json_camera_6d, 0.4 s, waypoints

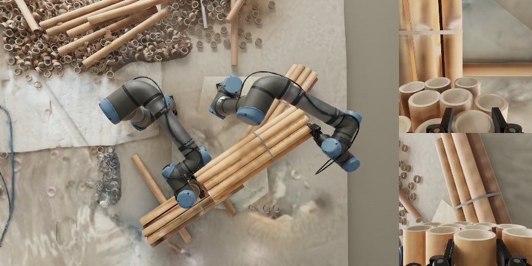R 603 -28 1308, -20 -55 81, 45 68 58, 46. L -10 265 1293, 12 -3 99, -56 -83 5, 46. Camera 1624, 1 -2 -100
{"right": {"position": [0.603, -0.028, 1.308], "rotation": [0.871, -0.479, -0.110, 0.448, 0.683, 0.577], "gripper": 0.046}, "left": {"position": [-0.010, 0.265, 1.293], "rotation": [-0.818, 0.562, 0.120, -0.561, -0.827, 0.045], "gripper": 0.046}}

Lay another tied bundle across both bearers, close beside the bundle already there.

{"right": {"position": [0.447, -0.002, 1.329], "rotation": [0.870, -0.481, -0.109, 0.450, 0.684, 0.574], "gripper": 0.006}, "left": {"position": [-0.165, 0.289, 1.315], "rotation": [-0.818, 0.563, 0.120, -0.562, -0.826, 0.043], "gripper": 0.006}}
